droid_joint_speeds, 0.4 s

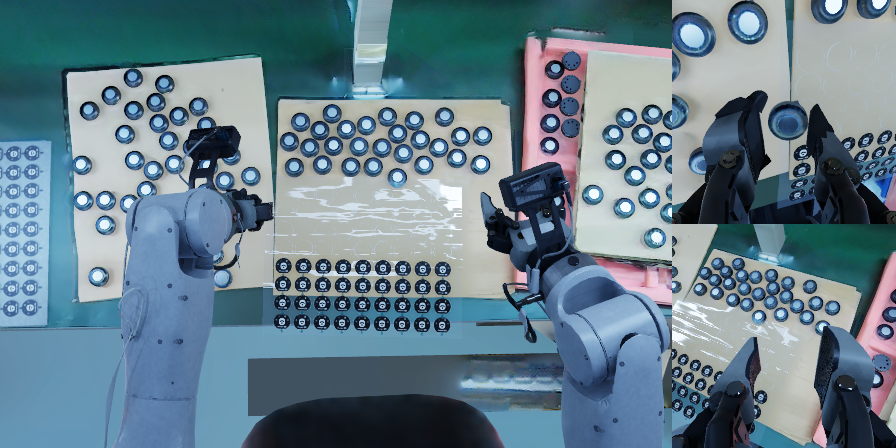R joints -92 -79 95 -124 -65 -15 57, 446 -197 218, 78 36 -52, 36 -93 -10, 42. L joints 67 -95 -86 -83 75 6 -79, 463 123 59, 28 -30 -91, 1 -95 31, 27. Camera 192 12 1292, 20 0 -98, -1 -100 0

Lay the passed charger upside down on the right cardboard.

[0.00, 0.10, -0.02, 0.27, 0.34, -0.51, -0.31, 0.67, -0.04, 0.10, -0.26, 0.00, -0.77, -0.08, -0.19, 0.88]
